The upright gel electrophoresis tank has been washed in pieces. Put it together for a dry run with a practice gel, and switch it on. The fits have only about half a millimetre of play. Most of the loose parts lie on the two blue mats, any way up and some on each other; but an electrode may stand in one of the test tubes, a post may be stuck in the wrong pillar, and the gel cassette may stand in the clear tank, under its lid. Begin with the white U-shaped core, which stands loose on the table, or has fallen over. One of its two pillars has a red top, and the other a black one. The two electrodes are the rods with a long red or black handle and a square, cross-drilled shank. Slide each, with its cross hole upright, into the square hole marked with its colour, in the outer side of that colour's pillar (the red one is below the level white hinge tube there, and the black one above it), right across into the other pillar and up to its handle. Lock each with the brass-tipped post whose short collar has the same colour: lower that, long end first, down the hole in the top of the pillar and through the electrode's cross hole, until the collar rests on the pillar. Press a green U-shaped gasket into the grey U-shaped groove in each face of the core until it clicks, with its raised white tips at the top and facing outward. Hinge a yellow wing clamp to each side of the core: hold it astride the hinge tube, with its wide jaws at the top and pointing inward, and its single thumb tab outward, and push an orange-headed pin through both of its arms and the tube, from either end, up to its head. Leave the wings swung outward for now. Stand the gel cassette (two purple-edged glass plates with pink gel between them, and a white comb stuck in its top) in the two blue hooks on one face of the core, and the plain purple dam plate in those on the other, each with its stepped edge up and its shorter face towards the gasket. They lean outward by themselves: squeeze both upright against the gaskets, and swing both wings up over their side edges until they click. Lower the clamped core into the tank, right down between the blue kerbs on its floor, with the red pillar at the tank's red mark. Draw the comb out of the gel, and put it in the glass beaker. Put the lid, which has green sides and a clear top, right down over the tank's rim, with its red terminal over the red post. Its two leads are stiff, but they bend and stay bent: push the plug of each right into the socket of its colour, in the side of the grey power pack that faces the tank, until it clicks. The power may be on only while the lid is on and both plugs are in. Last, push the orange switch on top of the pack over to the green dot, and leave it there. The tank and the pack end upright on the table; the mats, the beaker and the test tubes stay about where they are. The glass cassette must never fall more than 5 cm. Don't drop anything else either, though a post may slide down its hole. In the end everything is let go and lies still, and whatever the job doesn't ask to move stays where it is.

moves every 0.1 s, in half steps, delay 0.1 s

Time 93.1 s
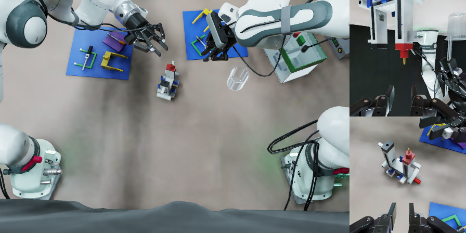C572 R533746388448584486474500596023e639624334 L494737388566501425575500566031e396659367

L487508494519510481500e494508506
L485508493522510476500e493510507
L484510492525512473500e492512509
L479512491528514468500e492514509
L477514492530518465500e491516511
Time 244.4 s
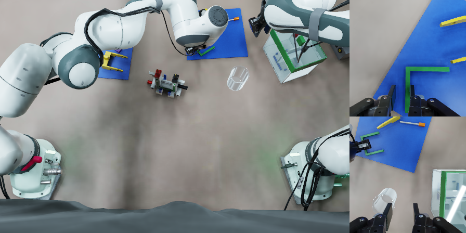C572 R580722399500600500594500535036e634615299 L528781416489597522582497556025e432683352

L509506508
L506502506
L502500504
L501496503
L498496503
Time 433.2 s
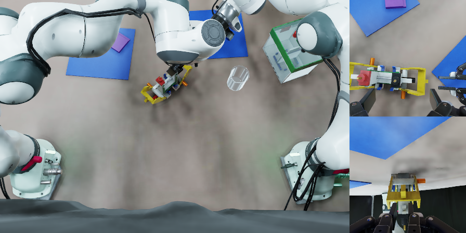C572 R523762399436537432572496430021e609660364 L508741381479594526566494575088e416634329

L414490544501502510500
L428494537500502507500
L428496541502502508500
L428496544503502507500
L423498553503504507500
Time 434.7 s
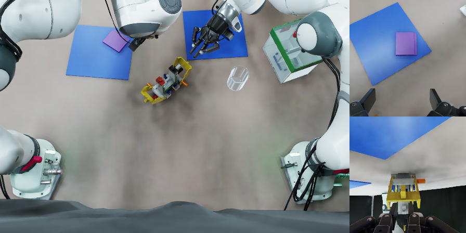C572 R523762399437537432572496430021e609660364 L471740405468591525559498581088e402627329

L437524552508508510500
L433536556508506510500
L446530546506506509500
L457548541506506509500
L467564540506506509500
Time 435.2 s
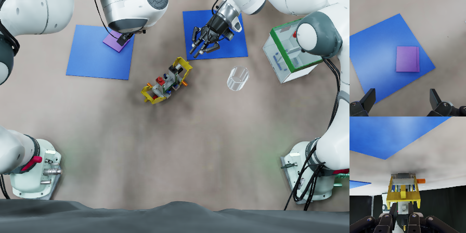C572 R523762399437537432572496430021e609660364 L459744413465590526557499582088e400627332

L471584541506506509500
L481574533506504506500
L487582532506502506500
L490580530506502506500
L493576529507502507500
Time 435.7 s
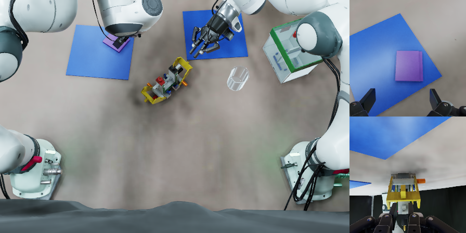C572 R523762399437537432572496430021e609660364 L453756416462589526556500583088e401630336

L497566527506504506500
L501556527506504506500
L503546528507506504500
L507538530507506504500
L508534529507506504500
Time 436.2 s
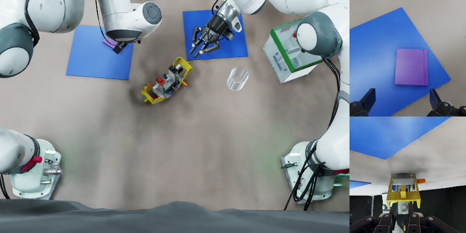C572 R523762399437537432572496430021e609659364 L450766417460588526555501583088e404634341

L508532529505506503500
L510530528505506503500
L509530527505506503500
L509530527507506504500
L509528527507506504500
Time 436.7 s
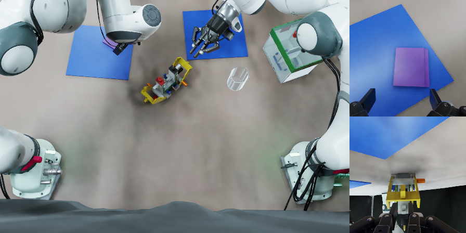C572 R523762399437537432572496430021e609659364 L450770417460588526555501584088e405636342

L510522525506506502500
L513516525506506502500
L513512525506506502500
L511510524507506504500
L511510524507506504500
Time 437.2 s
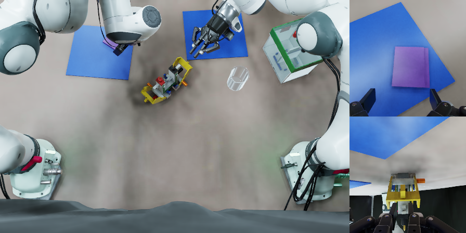C572 R523762399437537432572496430021e609659364 L450772418460588526555500584088e406637344

L510512518505506503500
L510510511
L507506504
L506500499
L502496497
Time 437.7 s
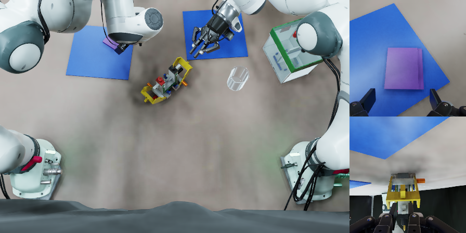C572 R523762399437537432572496430021e609659364 L451774421459587529557499582088e407639345

L499494497
L497494498
L495494497
L495494497
L495494497
L495494497
L495494497
L495494497
L488512504
L483526508
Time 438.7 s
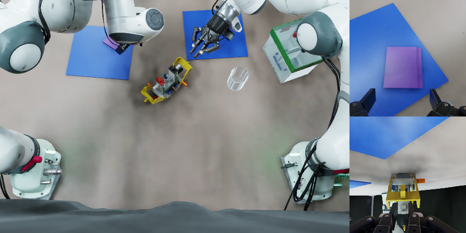C572 R523762399437537432572496430021e609659364 L451774421459586530557499582088e407639345

L479538510
L478546512
L482550512
L487548513
L490544512
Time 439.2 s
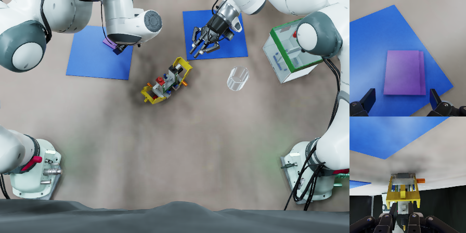C572 R523762399437537432572496430021e609659364 L448776422458586530557499582088e407640346

L492540512
L494538513
L498534511
L498532511
L498532511
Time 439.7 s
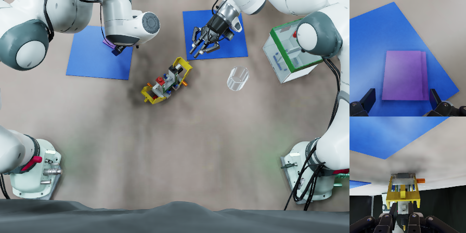C572 R523762399437537432572496430021e609659364 L446780423458586530557500582088e407642348

L500528512
L501526510
L501524510
L503522509
L503522509
L503522509
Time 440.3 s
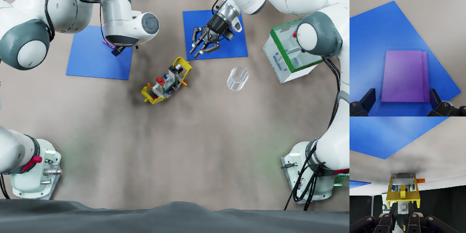C572 R523762399437537432572496430021e609659364 L446781423458586530557500582088e408642349

L502520508
L500514507
L503508507
L504500505
L505496503
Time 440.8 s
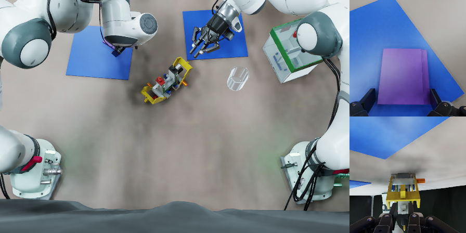C572 R523762399437537432572496431021e609659364 L445784424459587529557499582088e408644350

L503496499
L501496498
L499498497
L499498497
L499498497
L499498497
L499498497
L499498497
L499498497
L499498497
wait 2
L497498498499500502460
L497498498499500502460
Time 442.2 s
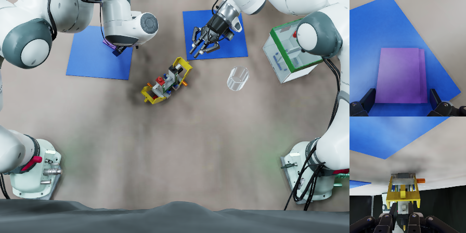C572 R523762399437537432572496430021e609659364 L446784424460587530557499582088e408644350

L498498499499500502460
L499498497500500500460
L501498498500500500460
L500498500500500500460
hold
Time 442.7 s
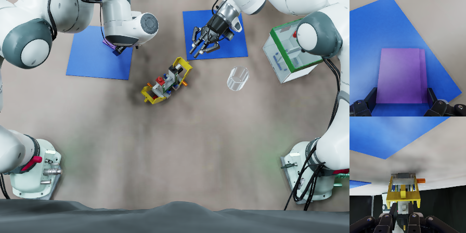C572 R523762399436537432572496430021e609659364 L446784424459586530557499582080e408644350

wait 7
R500500500499502502508 L500468500
R500500500499502502508 L500438500
R501500498500500500508 L499436497
L511424486493500496490
L524422470488500492490
L525430461487502491490
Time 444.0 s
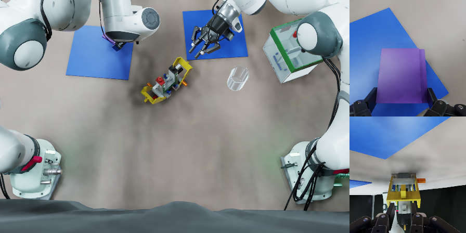C572 R523762399436537433571496430029e610659364 L448775426459586531558498581080e406640347

L534430455483502489490
L540434450482504488490
L544434447480504487490
R494470501508502513500 L556424443478508483490
R489442502520502525500 L566412438474510481490
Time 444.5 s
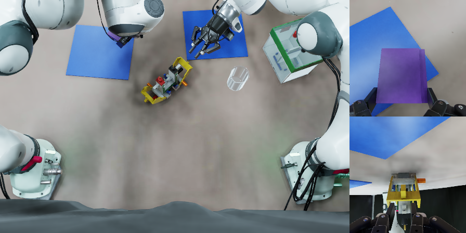C572 R523762399436537433571497430029e610659364 L457761419465590525561501579080e403634341

R483414504525506535500 L575402436472514477490
R483398504530506538500 L581394438473516475490
R484392502529508540500 L583392442474518474490
R487394501531508541500 L585394443474520471490
R487398499531508541500 L586396444474522471490
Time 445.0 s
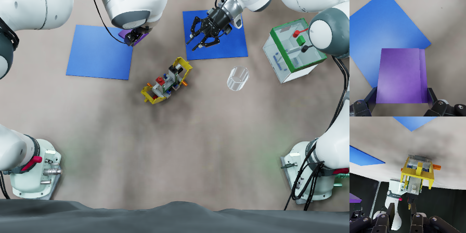C572 R519747401427532440568524430029e613650359 L471743407479597514569505572080e399627334

R486402500531508541500 L587396447475524469490
R484402502531508541500 L589396448476526468490
R483402504529508540500 L589396448476528468490
R483402504531508541500 L584400452477528466490
R483400504531506541500 L581404455478528467490
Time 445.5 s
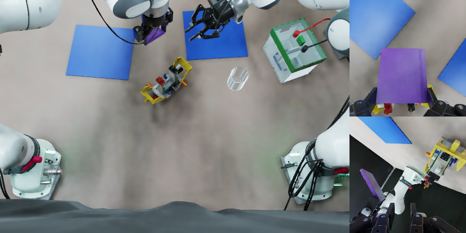C572 R516729402417522449554554436029e618640353 L488724396497600503581501558080e395623328

R483398504529506543500 L573414461482526469490
R483396504529506543500 L567420467484524470490
R490422501518504531500 L546444480488516478490
R496450500510502518500 L529464492491508485490
R499474497502500511500 L513482501492502490490
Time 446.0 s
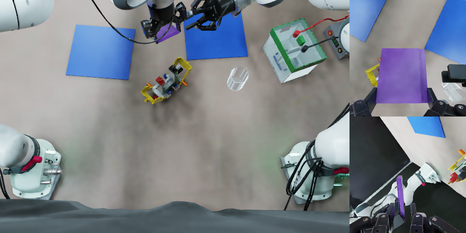C572 R513713403411512455537576446029e621635348 L499711388511599494589493545080e394622326

R498482499499500509500 L509488504493500493490
R500486500497500508500 L507490504493498493490
R499486502498498506500 L509490504493498493490
R499488502 L508490505494498494490
R498490503 L507494504
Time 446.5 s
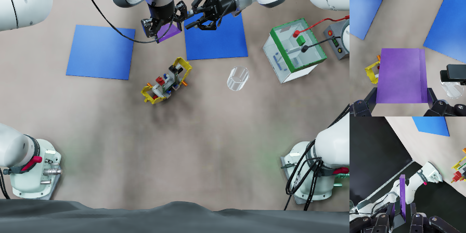C572 R513711402411510455535577447029e621634347 L500710388514599492589492545080e394622326

R497494505 L506498502
R497496505 L506502499
R497498505 L506504499
R497500505 L504504500
R498502503 L503504502
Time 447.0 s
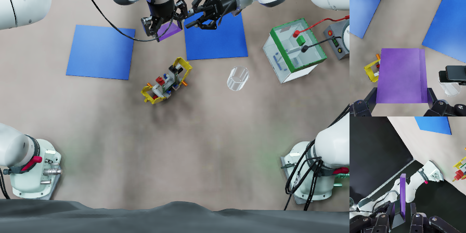C572 R513710402411509455535577447029e622634347 L500709388515598491589491545080e393622326

R498504503
R499504502
R499504502
R499504502
R497504501
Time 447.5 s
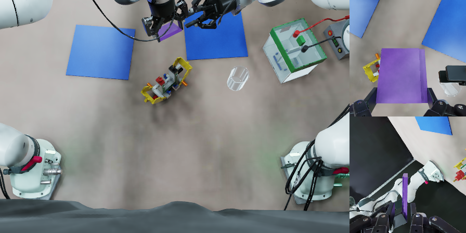C572 R513710402411509455534578447029e622634347 L501709388515598490589491545080e394622327

hold
hold
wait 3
R483502489
R470506483497500501500
R461506479
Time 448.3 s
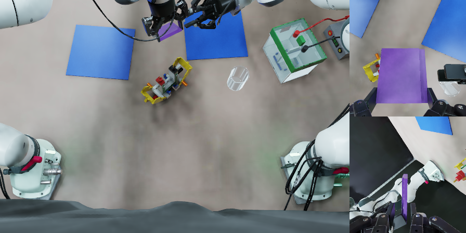C572 R512710402411508455534578447029e621635348 L501709388515598490589491545080e394622327

R463508483
R466510490
R472508496
R474506500
R479506503
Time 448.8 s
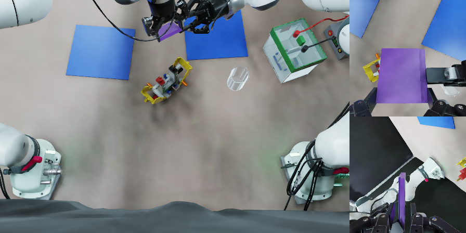C572 R506711398412507453535577447029e619635348 L501709388515598490589491545080e394622327

R479506503
R479506503
R477506502
R480506501
R485506505
